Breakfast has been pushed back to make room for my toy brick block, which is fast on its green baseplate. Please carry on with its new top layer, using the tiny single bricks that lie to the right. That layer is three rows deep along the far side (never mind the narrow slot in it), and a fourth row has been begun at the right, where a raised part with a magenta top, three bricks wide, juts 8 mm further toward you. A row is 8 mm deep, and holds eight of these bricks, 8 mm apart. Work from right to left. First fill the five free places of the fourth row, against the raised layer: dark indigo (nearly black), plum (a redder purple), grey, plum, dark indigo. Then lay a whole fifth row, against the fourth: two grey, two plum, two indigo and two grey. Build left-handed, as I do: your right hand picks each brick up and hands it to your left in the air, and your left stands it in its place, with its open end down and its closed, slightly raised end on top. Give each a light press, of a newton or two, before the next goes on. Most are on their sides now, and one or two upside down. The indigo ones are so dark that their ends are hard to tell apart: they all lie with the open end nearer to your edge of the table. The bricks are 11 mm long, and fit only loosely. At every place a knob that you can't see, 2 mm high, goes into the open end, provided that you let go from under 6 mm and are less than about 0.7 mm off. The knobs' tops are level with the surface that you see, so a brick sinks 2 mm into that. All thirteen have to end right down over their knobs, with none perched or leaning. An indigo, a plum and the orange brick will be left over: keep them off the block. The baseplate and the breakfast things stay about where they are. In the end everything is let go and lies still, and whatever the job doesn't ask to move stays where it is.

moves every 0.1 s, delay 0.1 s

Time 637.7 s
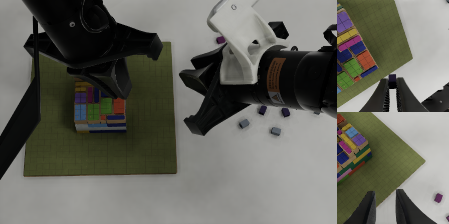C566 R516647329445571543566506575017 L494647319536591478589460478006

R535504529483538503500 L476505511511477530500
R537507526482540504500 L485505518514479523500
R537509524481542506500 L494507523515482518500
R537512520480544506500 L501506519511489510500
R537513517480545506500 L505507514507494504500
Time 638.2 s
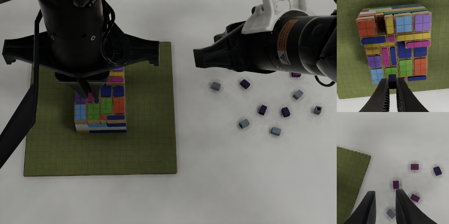C566 R527648340465580549593523530017 L486651323503600493600497501006

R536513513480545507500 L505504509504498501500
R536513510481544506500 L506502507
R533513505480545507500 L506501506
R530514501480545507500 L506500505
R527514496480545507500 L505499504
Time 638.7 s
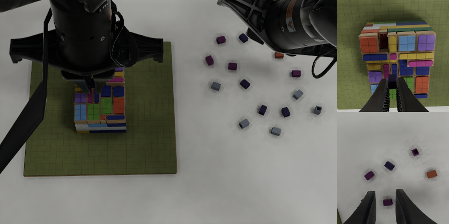C566 R539652346485589543589531466017 L486654325500600496600500504006

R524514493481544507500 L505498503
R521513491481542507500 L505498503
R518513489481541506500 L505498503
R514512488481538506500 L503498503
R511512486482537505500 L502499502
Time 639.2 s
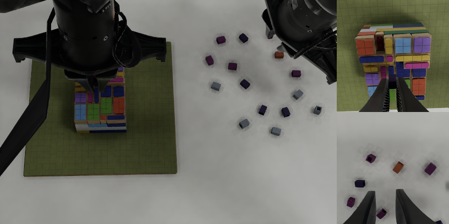C566 R546656345496597526551524418017 L487653326500600497600500504006

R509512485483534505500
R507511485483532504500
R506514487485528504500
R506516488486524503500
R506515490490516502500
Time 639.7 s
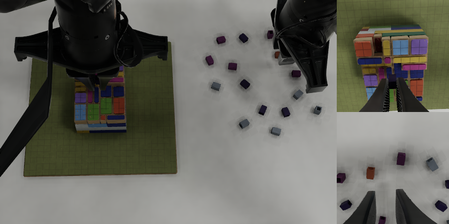C566 R548660342497600508511508401017 L487653326500600498600500504006

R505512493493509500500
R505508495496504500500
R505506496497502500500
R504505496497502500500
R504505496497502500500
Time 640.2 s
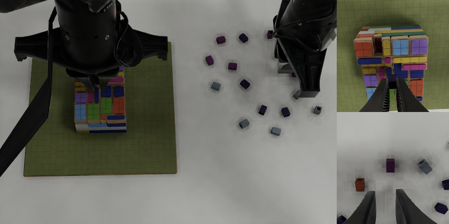C566 R549663341497600503502503400017 L487653326500600498600500504006

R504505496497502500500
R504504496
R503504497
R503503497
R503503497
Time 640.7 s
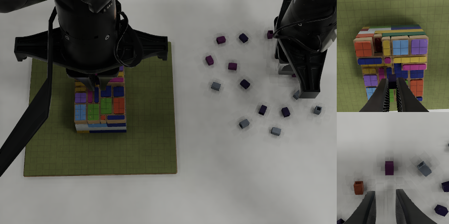C566 R549664340497600502501502400017 L487653326500600498600500504006

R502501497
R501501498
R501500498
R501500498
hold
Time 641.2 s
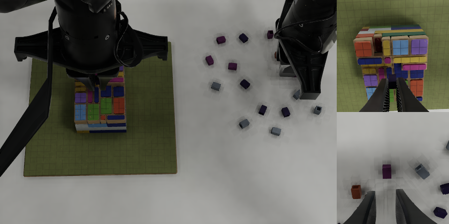C566 R550665340497600501500501400017 L487653326500600498600500504006

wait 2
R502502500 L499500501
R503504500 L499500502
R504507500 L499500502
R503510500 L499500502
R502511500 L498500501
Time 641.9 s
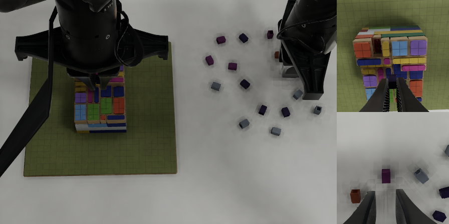C566 R551665340498600500500500400017 L487653326500600498600500504006

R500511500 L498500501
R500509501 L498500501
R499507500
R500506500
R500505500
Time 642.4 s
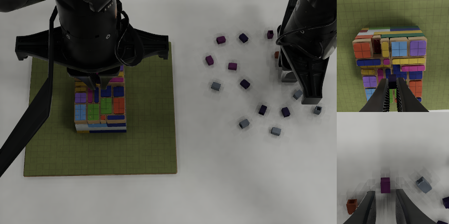C566 R551668340498600500500500400017 L487653326500600498600500504006

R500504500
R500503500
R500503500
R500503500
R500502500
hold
